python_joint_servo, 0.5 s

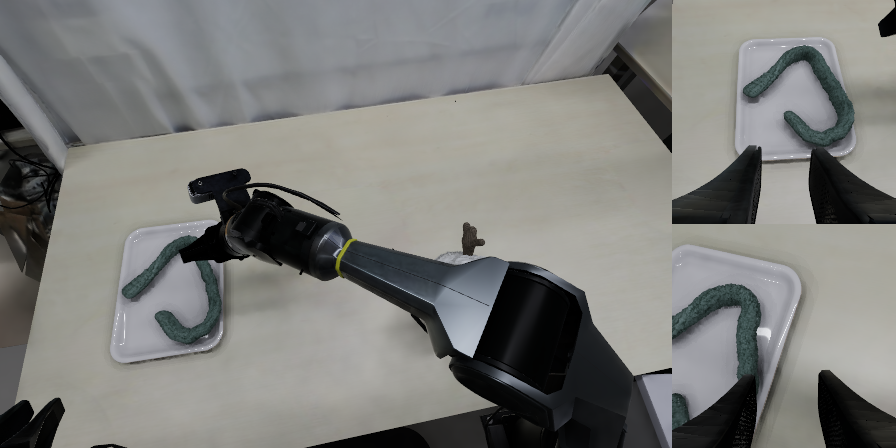R joints 51 123 -99 -6 38 37, 359 117 142, 39 37 -84, 35 -91 -23, 32. L joints -10 14 -30 4 61 -5, 129 296 247, 76 -5 -65, -8 -100 -2, 25. Camera 86 -16 668, 46 -7 -88, -15 -99 0
right.servo_j([0.896, 2.150, -1.722, -0.108, 0.662, 0.653])
right.gripper.move(0.032)
left.servo_j([-0.179, 0.244, -0.522, 0.067, 1.068, -0.088])
left.gripper.move(0.025)

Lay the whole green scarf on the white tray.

right.servo_j([0.820, 1.773, -1.192, -0.161, 0.410, 0.503])
right.gripper.move(0.033)
left.gripper.move(0.026)
